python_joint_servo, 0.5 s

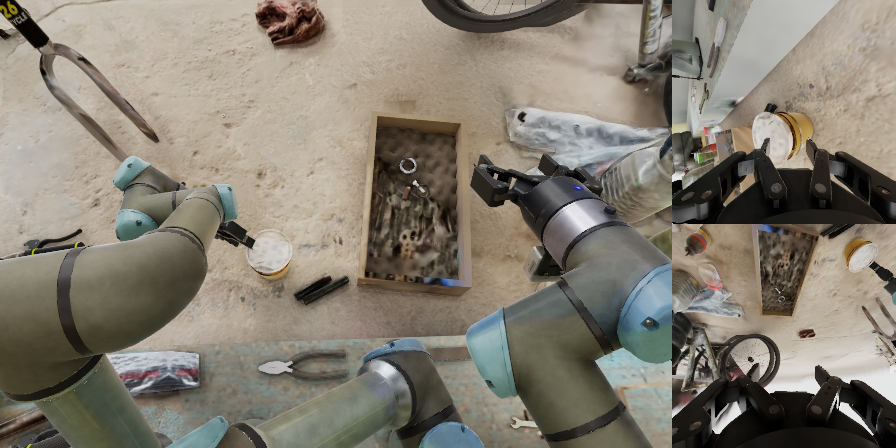R joints 22 -138 120 -101 -39 -50, 402 -252 618, 83 2 -56, 1 100 6, 87. L joints 97 -58 109 -118 -127 40, 476 211 132, -25 -62 -74, 32 67 -67, 60. Camera 102 27 1140, 38 -4 -92, -6 -100 3
right.servo_j([0.390, -2.412, 2.099, -1.762, -0.682, -0.875])
right.gripper.move(0.087)
left.servo_j([1.702, -1.007, 1.897, -2.054, -2.209, 0.705])
left.gripper.move(0.060)

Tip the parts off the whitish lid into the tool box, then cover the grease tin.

left.servo_j([1.746, -1.070, 1.803, -1.870, -2.190, 0.755])
